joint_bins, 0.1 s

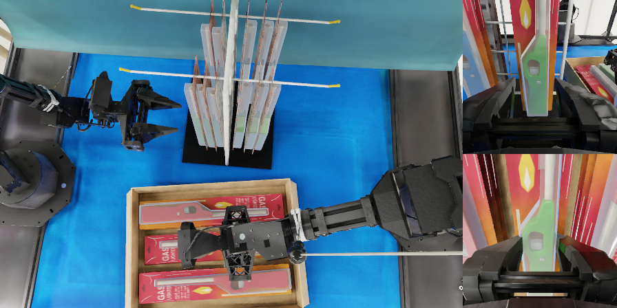R joints 14 28 3 1 61 7, -112 -37 39, 0 -3 -100, 99 12 0, 36. L joints 47 12 63 -131 80 168, 143 121 156, -1 -100 1, -100 1 1, 50. Camera -141 -16 916, 27 1 -96, 6 -100 1

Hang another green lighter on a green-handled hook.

126 120 127 132 136 122 0 128 128 128 128 128 128 181
